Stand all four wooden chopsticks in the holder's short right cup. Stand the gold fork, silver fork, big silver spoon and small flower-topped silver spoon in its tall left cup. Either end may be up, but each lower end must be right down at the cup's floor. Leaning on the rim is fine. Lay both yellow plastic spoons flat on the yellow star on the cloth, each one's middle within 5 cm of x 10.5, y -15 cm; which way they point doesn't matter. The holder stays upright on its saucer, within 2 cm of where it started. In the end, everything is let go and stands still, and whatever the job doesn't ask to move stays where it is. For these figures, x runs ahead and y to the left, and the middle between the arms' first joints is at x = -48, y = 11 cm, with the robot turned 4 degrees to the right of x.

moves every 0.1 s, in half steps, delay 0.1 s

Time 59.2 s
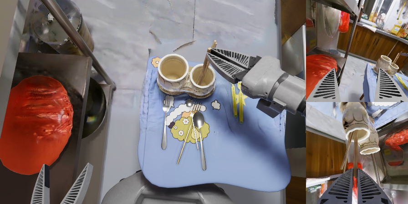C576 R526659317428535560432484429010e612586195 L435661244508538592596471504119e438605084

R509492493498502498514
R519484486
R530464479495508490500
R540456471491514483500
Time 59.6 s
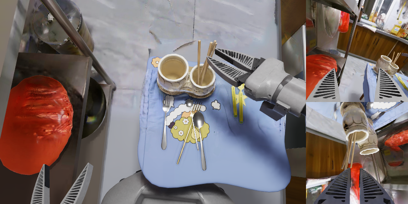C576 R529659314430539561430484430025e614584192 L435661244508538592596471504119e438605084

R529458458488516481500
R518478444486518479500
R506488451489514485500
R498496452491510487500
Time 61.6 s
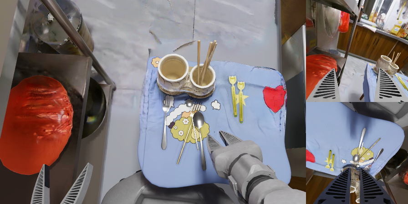C576 R530679264484588545404497471025e613568196 L435661244508538592596471504119e438605084

R486550455481512493500e471522544
R486560453479512492500
R491546463484508495500
R492548473484508497500
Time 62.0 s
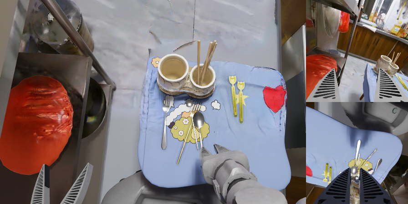C576 R527688256491593535402499478025e607571205 L435661244508538592596471504119e438605084

R494558474482512495500
R492562473482512495500
R492546479486510497500
R498538494490508497500
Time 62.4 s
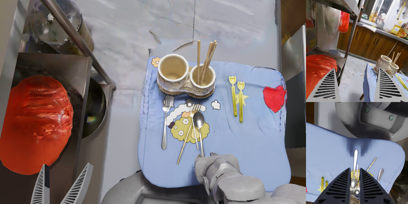C576 R526699251495597524401499485025e601576211 L435661244508538592596471504119e438605084

R500536504492506499500
R500534502492504499500e487526509
R498528498492502499500
R502524494494502498500
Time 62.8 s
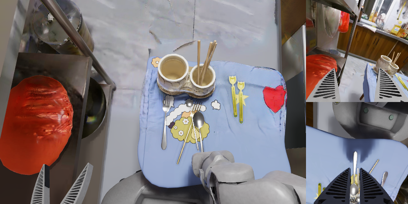C576 R526705252497598519401499489025e598580214 L435661244508538592596471504119e438605084

R500518496496502500500
R498514498496502500500
R498512498496502500500
R496512498496502500500
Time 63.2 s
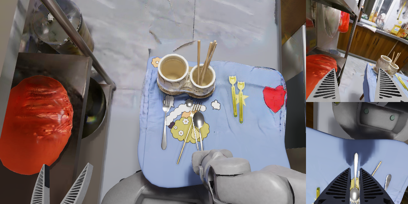C576 R526709253498599517401500490025e596582215 L435661244508538592596471504119e438605084

R498512496
R498510496496502500500
R498506496
R496504496
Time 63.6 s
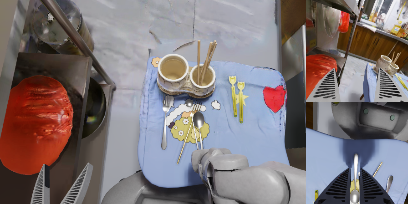C576 R526710253498599515400500491025e595583215 L435661244508538592596471504119e438605084

R496502496
R498500496
hold
R498500496
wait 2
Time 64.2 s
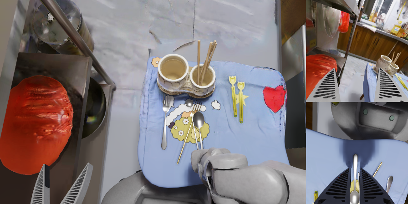C576 R526711252498599515400499491025e595583216 L435661244508538592596471504119e438605084

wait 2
R500506500
R500512500
R502514500500498500500
R504514500
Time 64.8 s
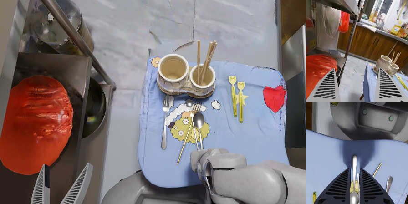C576 R525712252498599514400499491025e595584216 L435661244508538592596471504119e438605084

R504514500
R502514500
R502514502
R504510502
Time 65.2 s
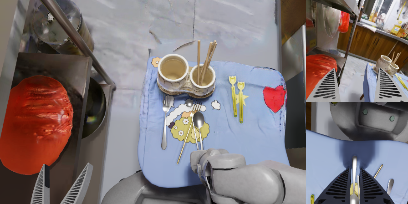C576 R525714252497599514400499490025e594585216 L435661244508538592596471504119e438605084

R504504502
R502502504
R502502504
R502502504
R502502504
hold
R502502502500500500486
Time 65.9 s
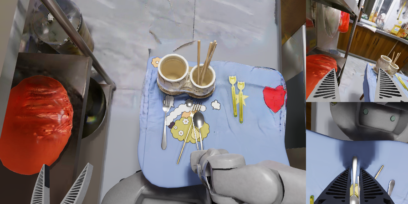C576 R525715252497599514401499490025e594585216 L435661244508538592596471504119e438605084

R502502502500500500486
R500500500500500500495
hold
hold
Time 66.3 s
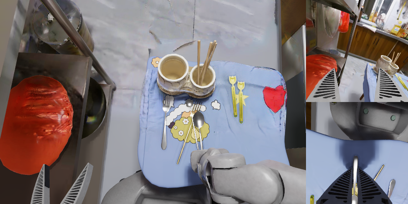C576 R526715252498599514400499490012e595585216 L435661244508538592596471504119e438605084

hold
R509500491500504500500
R519498486500510500500
R527498482500516498500
R529498482500518498500
R515500487500510500508
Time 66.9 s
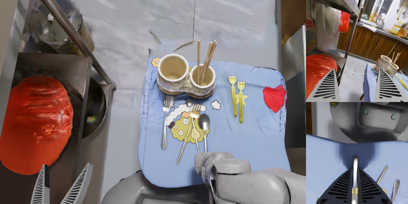C576 R529715250499599515400500496012e597585214 L435661244508538592596471504119e438605084

R505500494498504502508
R502500498500502500505
hold
hold
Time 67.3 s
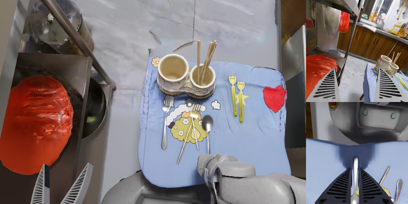C576 R531715249500599515400500500019e599586212 L435661244508538592596471504119e438605084

hold
R500488498498498500500
R500476498496496500500
R491458519494490500495
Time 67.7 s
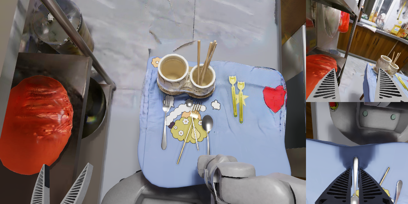C576 R531714248500599514400500500019e598585213 L435661244508538592596471504119e438605084

R481444540492486501495
R473458562494484498500
R469478567496486498500
R470488557496490500500e454510532
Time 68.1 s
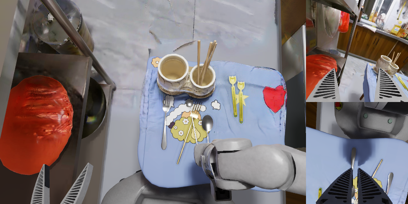C576 R527707256499600508400500491014e593581217 L435661244508538592596471504119e438605084

R479494534496494500500e469512519
R487512517496496498500
R485518517496496500500
R485518515
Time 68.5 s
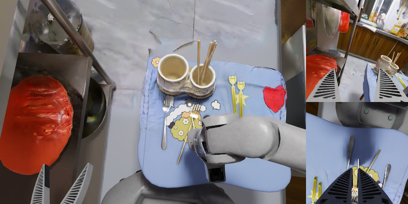C576 R524706263499600507401500487014e587582221 L435661244508538592596471504119e438605084

R489514511498496500500
R489510511
R491508511
R493508509498498500500
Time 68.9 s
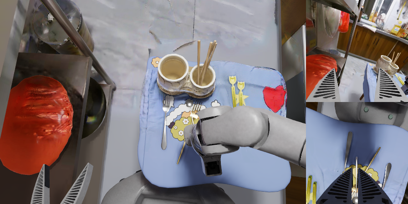C576 R522710266499600505401500485014e583585223 L435661244508538592596471504119e438605084

R493506509
R491506509
R491506507500498502500
R492504505
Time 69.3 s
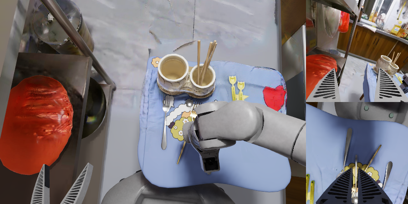C576 R521711268499600505401500484014e580586224 L435661244508538592596471504119e438605084

R496500504
R496498502
hold
hold
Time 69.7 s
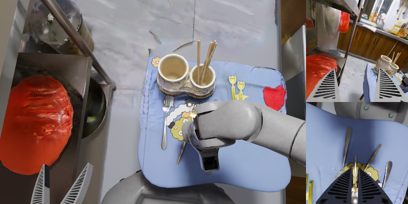C576 R521712268499600505401499484014e580586224 L435661244508538592596471504119e438605084

hold
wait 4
R500506502
R500512502
R500514500
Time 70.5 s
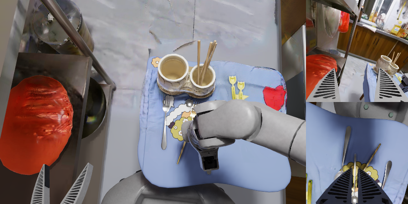C576 R520712269498600505401499484014e580587224 L435661244508538592596471504119e438605084

R502512498
R502512498
R502512500
R502512500
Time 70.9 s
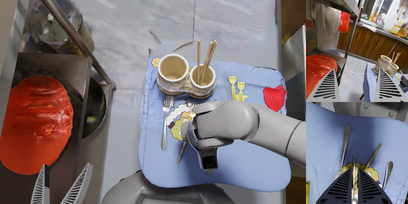C576 R520714269498600505401499483014e579588224 L435661244508538592596471504119e438605084

R504508498
R504506498
R504504500
R504502500
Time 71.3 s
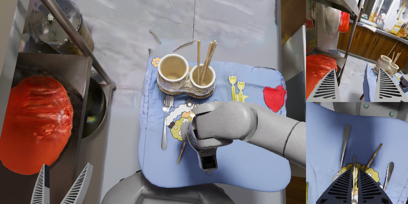C576 R520715269498600504401499483014e579589224 L435661244508538592596471504119e438605084

R504502500
R504502500
hold
R502500502500500500487
R500500502500500500487
hold
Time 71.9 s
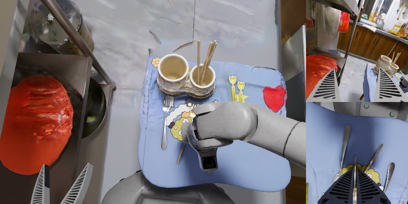C576 R520716268498600504401499483004e579589224 L435661244508538592596471504119e438605084

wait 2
R500490498
R500482496
R500458494
R499440492
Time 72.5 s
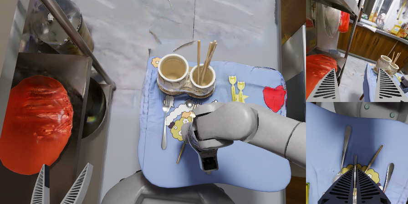C576 R520715268499600504401499483004e579588224 L435661244508538592596471504119e438605084

R498456500
R498480506
R498492504
R496494504
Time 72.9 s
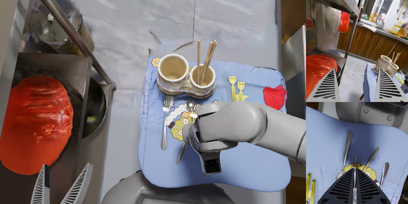C576 R521708266499600504401499483004e582584224 L435661244508538592596471504119e438605084

R496496504
hold
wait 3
R498478496500510500497
R493458491502520502497
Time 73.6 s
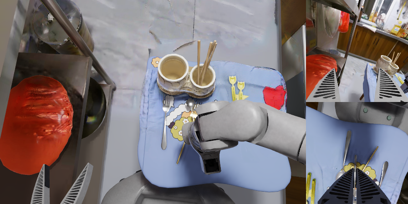C576 R520707267499600504401499485004e583583224 L435661244508538592596471504119e438605084

R491450491509528507497
R491448491513532509497
R492444495513534513497
R488442497513534517497
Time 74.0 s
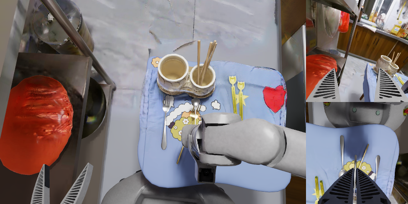C576 R518697264495599511400495505004e590579220 L435661244508538592596471504119e438605084

R490442503512534519497
R490440505510532521497
R491440511508530521497e548508454
R489440513508530523497e544512454
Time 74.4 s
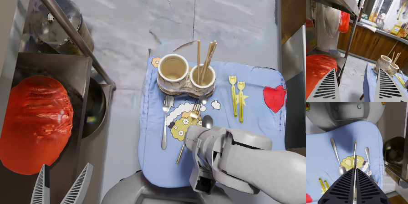C576 R516684265485597521406480526004e600577212 L435661244508538592596471504119e438605084

R493450509504532526497
R489446511502530526497
R489442519502530526497
R490440523502528526497
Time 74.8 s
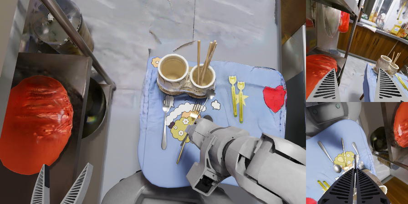C576 R513672268474592529419463545004e608578203 L435661244508538592596471504119e438605084

R490442527502528528497
R490442531500528528497e520516468
R492444531498528528497
R492456523494528529497
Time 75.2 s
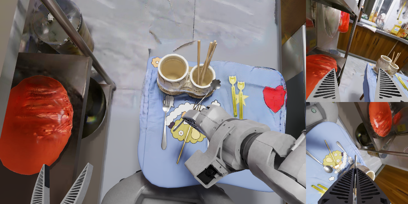C576 R511660274464586536436449557004e612579198 L435661244508538592596471504119e438605084

R492454527494526529497
R491452533496526526497
R493454537496526526497
R495456537494526529497
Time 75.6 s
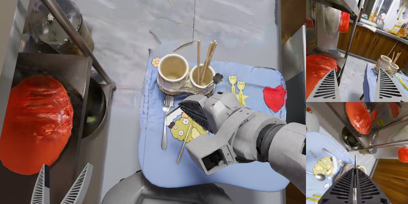C576 R507648281453578541462440570004e614580194 L435661244508538592596471504119e438605084

R497460536492526531497
R497462538494524529497
R497466538492524529497
R495468539492524531497e502520496
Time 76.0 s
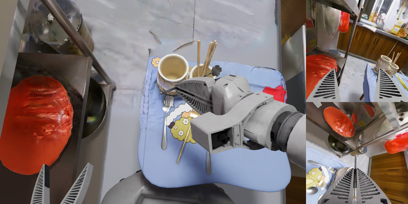C576 R505637288444568547489438577004e615581192 L435661244508538592596471504119e438605084

R497472538492524531497e500524496
R499484532488522529497
R499484536490522529497
R497482538492520531497
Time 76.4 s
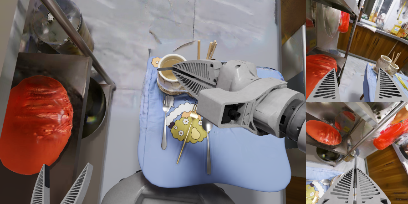C576 R504630296439558553516443581004e615584191 L435661244508538592596471504119e438605084

R493486533491518533497
R495488533491520533497
R496494530493518533497
R496498530493518535497
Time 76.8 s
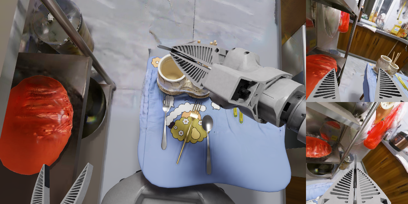C576 R502626303434547559539454580004e615587191 L435661244508538592596471504119e438605084

R498504528491518535497
R496510526491516535497
R496518524491514535497e493548491
R496526520491514535497e491554489
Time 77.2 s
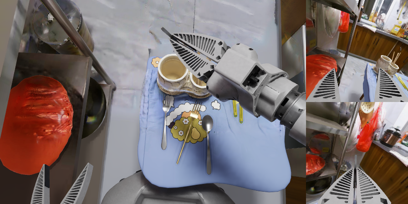C576 R502625309432535565557469576004e615592189 L435661244508538592596471504119e438605084

R497548512489512537497
R499548510491512537497
R501554510492510531497
R498564504494506527497
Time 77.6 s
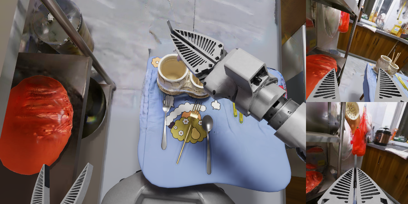C576 R501630314431520570570491571004e612603187 L435661244508538592596471504119e438605084

R498574500495504514497
R496582494496500504497
R496550494
R496550494
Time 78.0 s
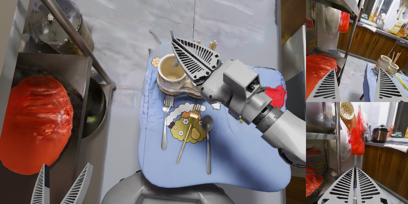C576 R502643315431516571572499570004e609610186 L435661244508538592596471504119e438605084

R496564494
R495574492e477544492
R495574492e475548490
R495582488
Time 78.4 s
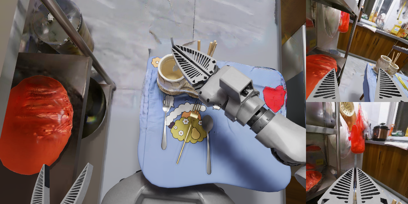C576 R502652315431515571572498570004e606615186 L435661244508538592596471504119e438605084

R495572490
R493542493
R493536491
R495538492
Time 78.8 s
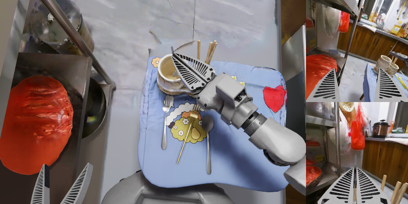C576 R502664315432516571572499569004e602622186 L435661244508538592596471504119e438605084

R495540490
R493532491
R493526491
R495522490
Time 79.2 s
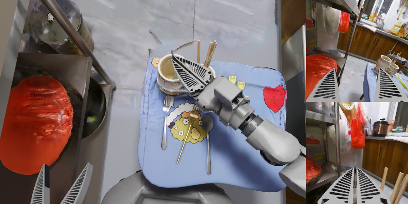C576 R502670315432516571572499569004e600624186 L435661244508538592596471504119e438605084

R495520490
R495518492
R495518492
R495518490
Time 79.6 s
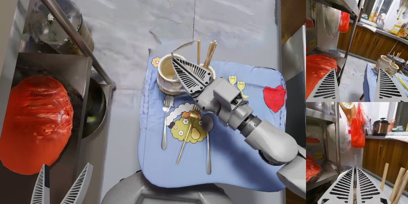C576 R502672315432516571572499569004e598626186 L435661244508538592596471504119e438605084

R495516490
R495512490
R495508490
R495506490
